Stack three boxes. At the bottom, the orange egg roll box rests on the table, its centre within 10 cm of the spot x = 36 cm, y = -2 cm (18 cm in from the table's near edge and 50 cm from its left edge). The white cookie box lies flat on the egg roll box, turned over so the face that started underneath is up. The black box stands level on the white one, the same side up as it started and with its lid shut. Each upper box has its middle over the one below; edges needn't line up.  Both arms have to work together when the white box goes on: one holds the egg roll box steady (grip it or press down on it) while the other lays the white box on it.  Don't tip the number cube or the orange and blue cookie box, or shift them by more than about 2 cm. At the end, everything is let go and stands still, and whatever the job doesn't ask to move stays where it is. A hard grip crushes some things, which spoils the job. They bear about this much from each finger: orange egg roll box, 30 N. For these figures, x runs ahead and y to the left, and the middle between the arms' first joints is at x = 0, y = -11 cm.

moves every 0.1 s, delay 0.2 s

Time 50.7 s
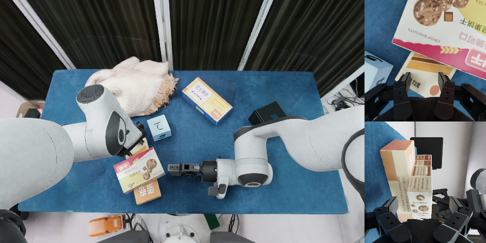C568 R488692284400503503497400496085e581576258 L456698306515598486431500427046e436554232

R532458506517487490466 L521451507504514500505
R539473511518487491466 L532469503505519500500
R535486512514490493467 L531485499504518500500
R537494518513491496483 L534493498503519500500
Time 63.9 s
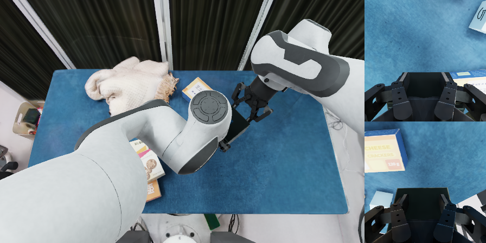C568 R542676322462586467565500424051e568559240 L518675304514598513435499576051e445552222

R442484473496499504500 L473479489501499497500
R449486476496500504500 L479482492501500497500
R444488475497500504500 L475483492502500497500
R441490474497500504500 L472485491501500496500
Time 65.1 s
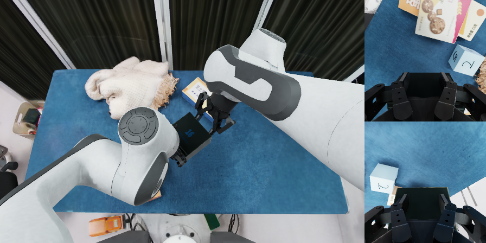C568 R512672312460586467563500422051e557554233 L488672294514598512436500577051e434549199

R444493472498504503500 L473487491502505497500
R450493474497504503500 L480487493502505497500
R447492472497504503500 L477487491502505496500
R445492471497505503500 L474487490502506496500
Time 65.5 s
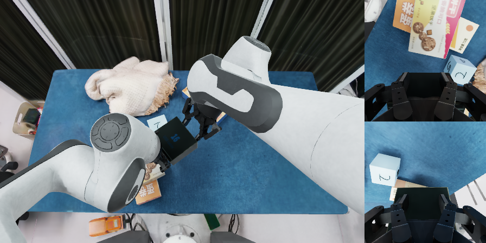C568 R502673307459586469560500420051e554553230 L477673291515598512439500579051e423550195

R450492474497504504500 L480487492502505496500
R447492472497504503500 L478487490501505496500
R445492471497505503500 L475486489502506496500
R450492474498505503500 L481487492502506496500e447523478
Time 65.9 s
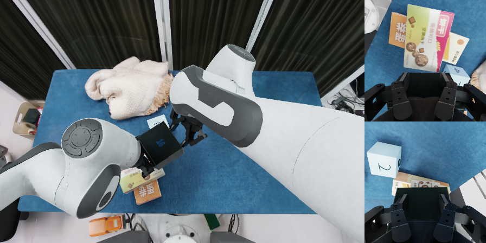C568 R491673303457586471556500417051e551552227 L465673287515598511443499582051e410553189

R450492474498505503500 L481487491502506495500e445528477
R453492475498505503500 L485487491501505495500
R455493476498504504500 L487487492501505495500
R460493479498503504500 L492488494501504495500e456530481
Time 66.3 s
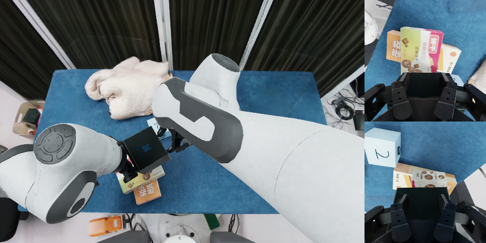C568 R481673298456586474551500414051e549552225 L455672284515598510448499585051e399558184

R466497482497502504500 L499493496502504495500
R472501485497502503500 L505497498502503495500
R475504487497502503500 L508500499502502495500e473516504
R475505488497502504500 L509502501501502496500e473515508
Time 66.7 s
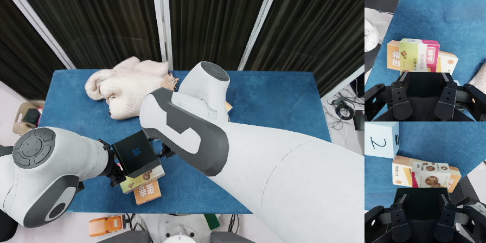C568 R477674296456586475550500413051e547552223 L450673282516598510450499587051e391563181

R475505490497501504500 L509502502501501496500
R475505491497501505500 L510501502501500496500
R473506492497501505500 L509500502501499496500e476515508
R472505493497501505500 L509499503502499496500e474517507
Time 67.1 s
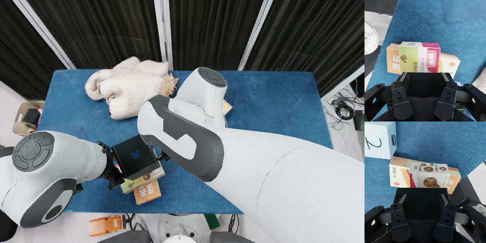C568 R477676294457587476549500413051e547552224 L450676281516598509453500588051e387565182

R473503494496501505500 L510497503501498496500
R474501494496500506500 L511495502501498495500
R475499494496500506500 L511493502501498496500
R475498494496500506500 L511492503501499496500
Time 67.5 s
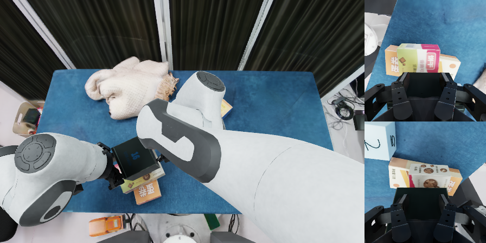C568 R476677294457587477548501412051e547552224 L449678281517598510453500588051e385567183

R475498494496500506500 L511492503501499497500
R475498494496500506500 L511492503501499497500
R475498494496500506500 L511492503501499497500
R475498494496500506500 L511492503501499497500
R472504491496502506500 L510496501501501497500
R469509488496504506500 L510501498500503498500
R468514485496505505500 L509506497500504498500e478515510
R468515485496505505500 L508509496500505498500e474518512
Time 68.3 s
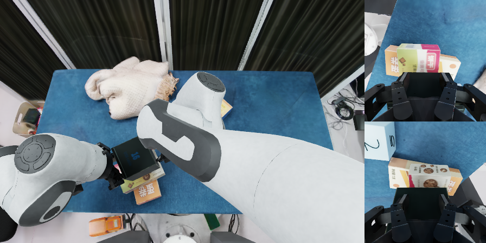C568 R476678294456587477547501412051e547552225 L449678281516598510453499588051e383567184

R469513486496505505500 L509508496500504497500
R470509488496504506500 L511503498500502496500
R471506491496502506500 L513501499500501496500e472523508
R471506493496501506500 L513501501500500496500e471525510
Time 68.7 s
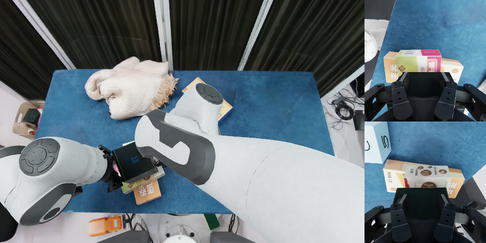C568 R475683291455587479543501410051e547553226 L447683280515598508458499591051e380569186

R472506494496500506500 L515501501500500495500
R472507495496500506500 L514501502500500495500
R471506495496500506500 L513501502500500496500e473525511
R471504495496499506500 L513500502500499497500e476522511
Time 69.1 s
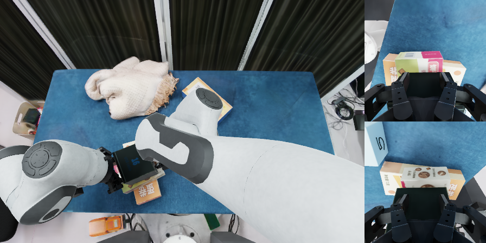C568 R475686291455587480541500409051e547553228 L447685280516598509459498591051e376572188

R471502495497499506500 L514498501499499497500
R471501494497499506500 L513496501499499496500
R471500494497499506500 L513496501499500497500
R471500494497499506500 L513496501499500497500
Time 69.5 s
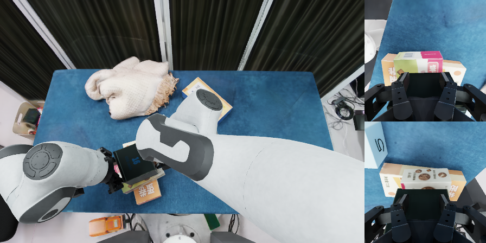C568 R475687291455587480541500409051e547553229 L447686280516598509458498591051e374575188

R471500494497499506500 L513496501499500497500
R471500494497499506500 L513496501499500497500
R471500494497499506500 L513496501499500497500
R481499497497499506500 L507497499499500497500
R491499499497499506500 L501498498499500497500
R497497503497499506500 L495497495497500500500e478529491
R504496505496499506500 L488495492496500504500e478531489
R513482511497499506534 L477481492496499504534
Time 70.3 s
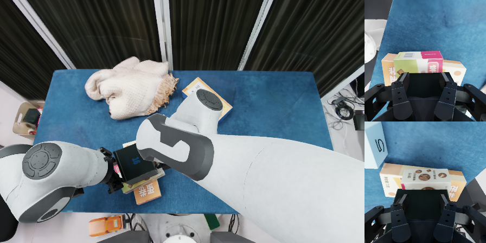C568 R476687291455587479542500409051e547553229 L447686279516598509458498591051e372577187

R520467516498500505534 L468466496498498502534
R524447520499500505533 L460449501499498500533e478565446
R525431521500500504520 L457438502499499497520e479570449
R522425519501499503508 L459433504499500495507
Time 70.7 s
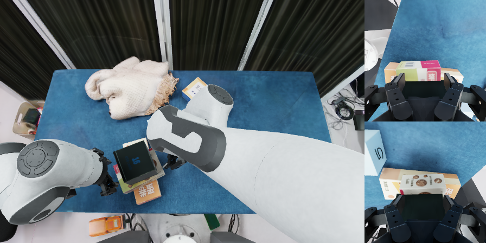C568 R483683293453585476541497409077e548552225 L438680278508599507458497591077e368585180

R520426516502498502500 L463431506498501493500
R511447510502498502500 L477452502498501494500e481547495
R504469506 L491472499497502495500e484532504
R498486503 L504488495496503495500
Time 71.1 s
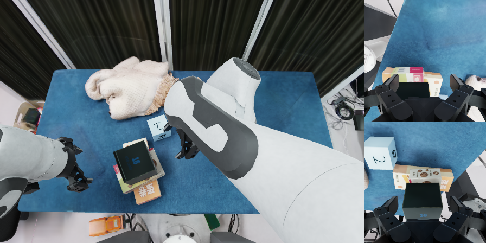C568 R491664298451584478541499409085e547550214 L424662282508599510456495590084e365599169

R495494502 L509496493495504496500
R495496502 L508498493495503497500
R495496502 L506498494495502497500
R495496503 L504497496496502497500
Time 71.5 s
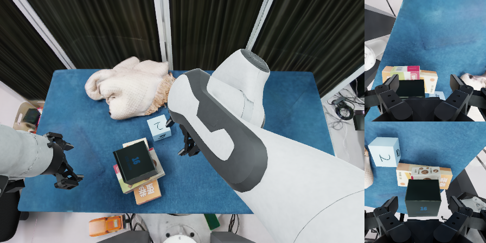C568 R491661298452585478541500409085e546549210 L424660281510599509457496590084e362604169

R496496504 L502497498497501497500
R496497505 L500498499
R497499504
R498501503
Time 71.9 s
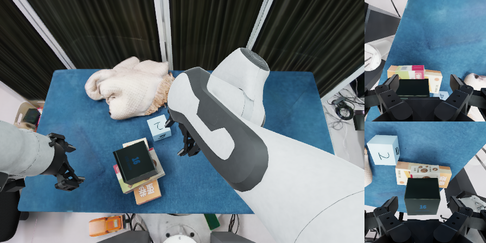C568 R491660298451584478542500409085e546549210 L425659280512599506458500591084e361604171

R498502501
R499502500
hold
hold
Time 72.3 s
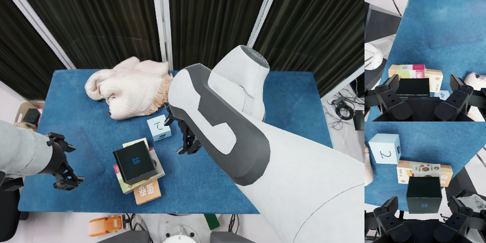C568 R490660299450583477542500409085e546550211 L425659280513599505458501591084e361605171

hold
hold
hold
hold
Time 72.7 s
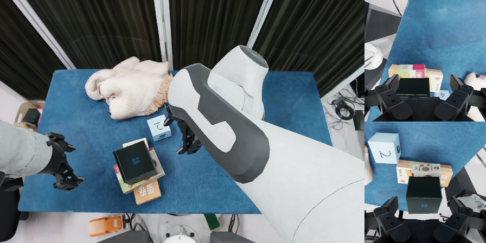C568 R490660299450583476542500409085e546550212 L425659280513599505458501591084e361605171

hold
hold
hold
hold
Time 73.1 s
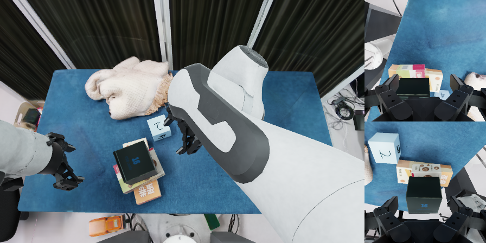C568 R490660299450583476542500409085e546550212 L425659280513599505458501591084e361605171

hold
hold
hold
hold
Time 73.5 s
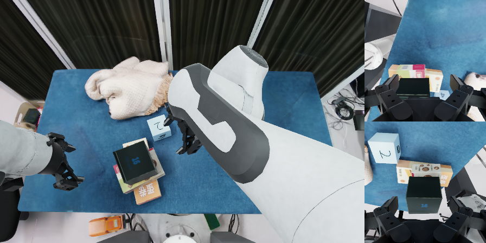C568 R490660299450583476542500409085e546550212 L425659280513599505458501591084e361605171

done
